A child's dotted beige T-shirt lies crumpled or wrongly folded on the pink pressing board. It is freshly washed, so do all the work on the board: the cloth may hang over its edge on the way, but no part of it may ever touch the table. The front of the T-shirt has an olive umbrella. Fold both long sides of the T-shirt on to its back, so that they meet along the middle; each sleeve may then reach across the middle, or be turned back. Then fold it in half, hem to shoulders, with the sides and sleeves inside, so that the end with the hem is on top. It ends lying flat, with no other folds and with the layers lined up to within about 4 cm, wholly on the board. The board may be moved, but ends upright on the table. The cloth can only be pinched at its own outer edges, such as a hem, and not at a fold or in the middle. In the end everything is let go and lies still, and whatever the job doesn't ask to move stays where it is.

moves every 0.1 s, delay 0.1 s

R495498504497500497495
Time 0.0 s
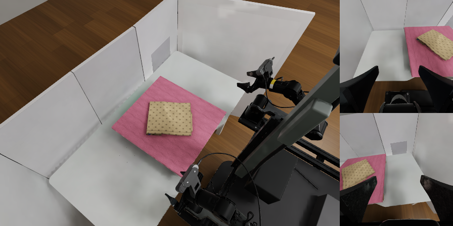C559 R594709424429543556565508576100 L505716295437563545559502581100

R489497508495500493495
R474496518490500485475
R462495526487499479477
R451499527488493477473
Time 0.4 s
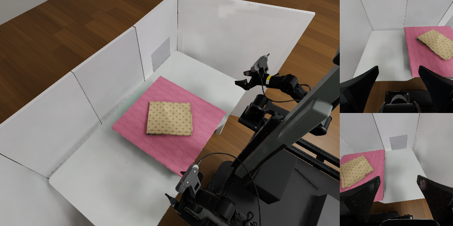C559 R587709428437560550566506575074 L505716295437563545559502581100

R445505525490489477482
R446510513495481478484
R450512504500474480491
R455512493504468484490
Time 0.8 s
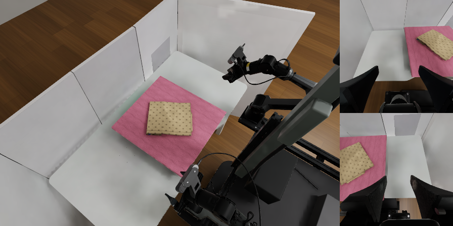C559 R571712434449580532552498585050 L505716295437563545559502581100

R457512485504466487494
R459512479505465489492
R461512477505464490494
R463512474505464492495
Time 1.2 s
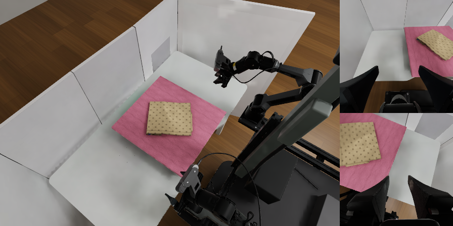C559 R558717427453587516514490598039 L505716295437563545559502581100

R465513472505463493500
R467513469505463494500
R468513467505463495500
R470514465505463497500
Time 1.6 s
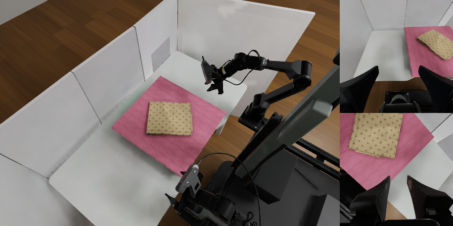C559 R547722417458591500471486595037 L505716295437563545559502581100

R472515464505463498500
R474515463505463498500
R475516461504463499500
R477517459504463500500
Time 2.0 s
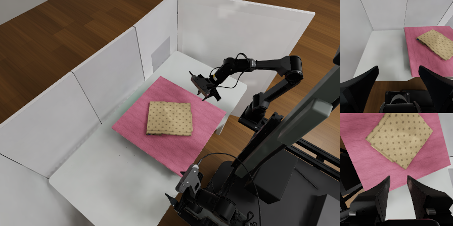C559 R539729403465593486430484570037 L505716295437563545559502581100

R478518458503463500500
R480519457503463501500
R482521456502463501500
R485522456501464501500
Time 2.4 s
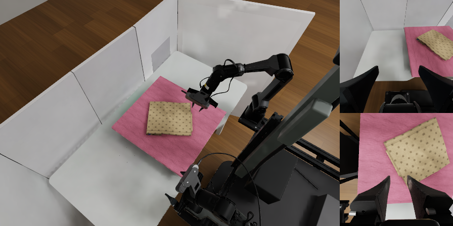C559 R533734390472593477409483539037 L505716295437563545559502581100

R487523457501465501500
R490518466501473502500
R492514475500480502500
R494508486500489501500
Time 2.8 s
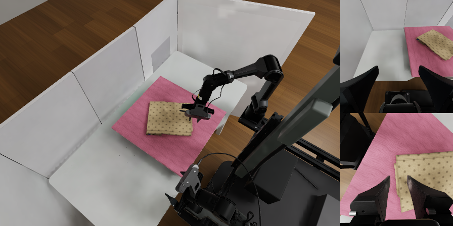C559 R531741378481593469402482506037 L505716295437563545559502581100

R496504494500495501500
R497501498
R497501499
R498501499
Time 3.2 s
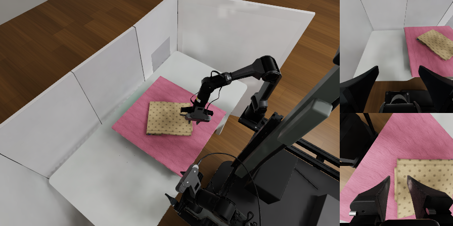C559 R530742377482593469402481502037 L505716295437563545559502581100

R498501499
R498501499
hold
hold
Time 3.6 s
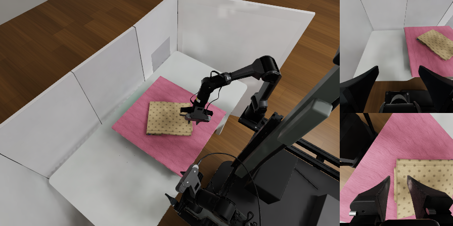C559 R529742377481593468402481502037 L505716295437563545559502581100

hold
hold
R499508498
R498515495
R497522495
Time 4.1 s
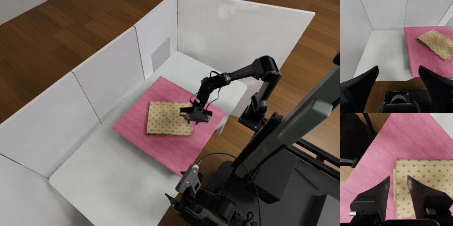C559 R528744376480593468402480502037 L505716295437563545559502581100

R499526496
R500523498
R500518499
R501510499
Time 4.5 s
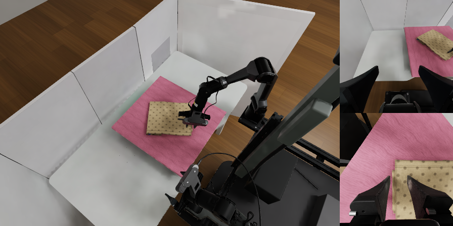C559 R527750375480593468402480502037 L505716295437563545559502581100

R503506499
R504503500500500499463
R504503500500500498463
R504503500500500498479
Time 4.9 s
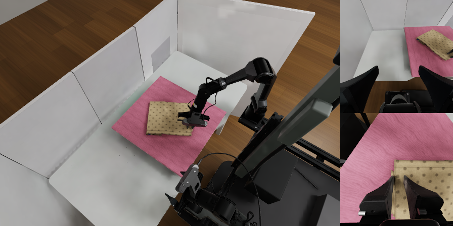C559 R527751375480593468402480502012 L505716295437563545559502581100

R504503500500500498489
R504502500500500499489
R504502500500500499489
R503501500
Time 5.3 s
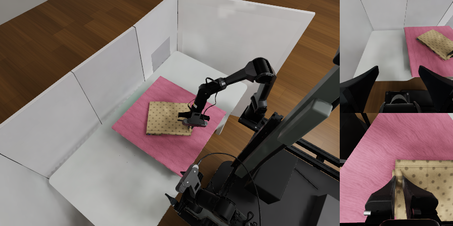C559 R527751375481593468402481503012 L505716295437563545559502581100

hold
hold
hold
hold
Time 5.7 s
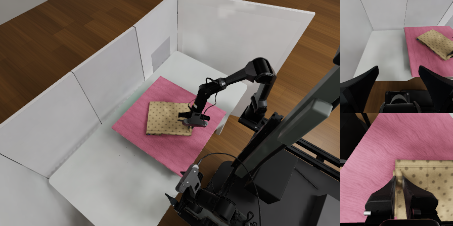C559 R527752375481593468402481503012 L505716295437563545559502581100

hold
hold
hold
R499496500500500501490
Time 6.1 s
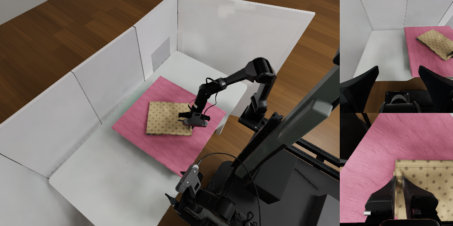C559 R528752375481593468402481503012 L505716295437563545559502581100

R498491501500501502490
R497480502499504504490
R494469503498506506490
R491453505497511509490
R488443508496516510490
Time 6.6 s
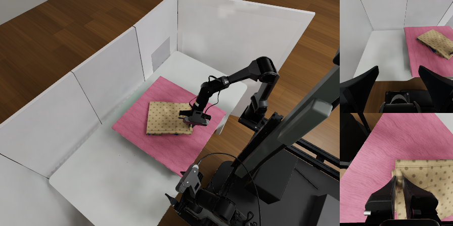C559 R527745375475591468403477508012 L505716295437563545559502581100

R483431512494522510490
R480425515492526510490
R479422518490528510490
R480422520489529510490
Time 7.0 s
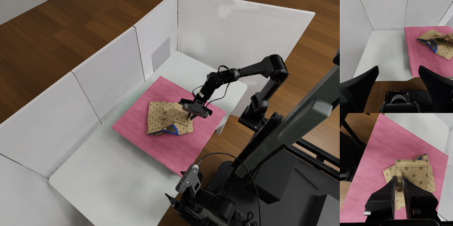C559 R522720379457585469413470539012 L505716295437563545559502581100

R481421523488530510490
R482420524487530510490
R484420527485530510490
R486420528485530511490
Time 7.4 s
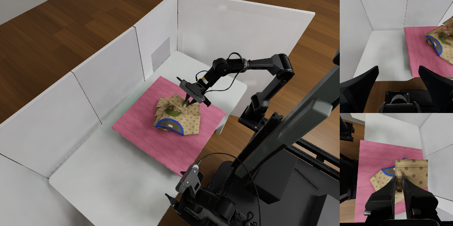C559 R517700384443578473430471565012 L505716295437563545559502581100

R489422529484530512490
R491424529484529512490
R494428530485527512490
R497431530485525512490
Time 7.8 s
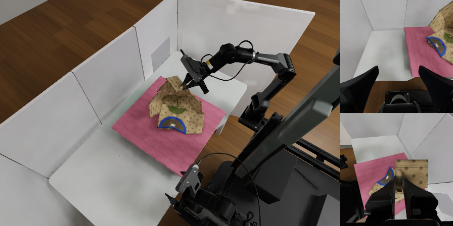C559 R514678392429567480457481588012 L505716295437563545559502581100

R499440527487521511490
R500448525489518510490
R500460519492514508490
R500470516495511507490
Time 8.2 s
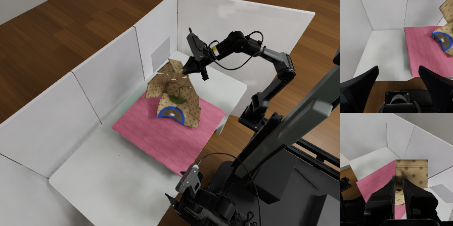C559 R514662398420558487478491597012 L505716295437563545559502581100

R498481512498507505490
R498487509500504504490
R498489507501502503490
R497490506501502503490
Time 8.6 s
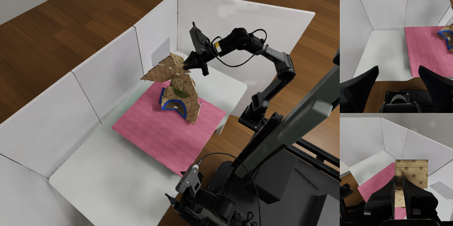C559 R514660399419557489482493598012 L505716295437563545559502581100

R497490506501502503490
R497491506501502503490
R498493506501501503490
R498495504
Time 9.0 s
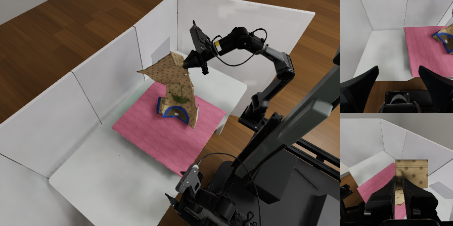C559 R514659400418556490484493598012 L505716295437563545559502581100

R498496502
R499497500
R499498499
hold
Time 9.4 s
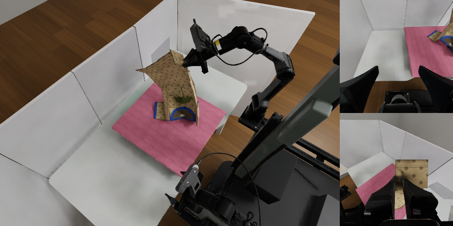C559 R513658401417555491484492598012 L505716295437563545559502581100

hold
hold
hold
hold
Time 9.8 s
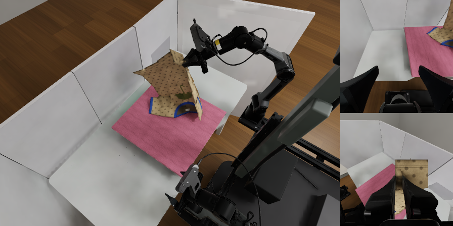C559 R513658401417555491484492598012 L505716295437563545559502581100

hold
hold
hold
hold
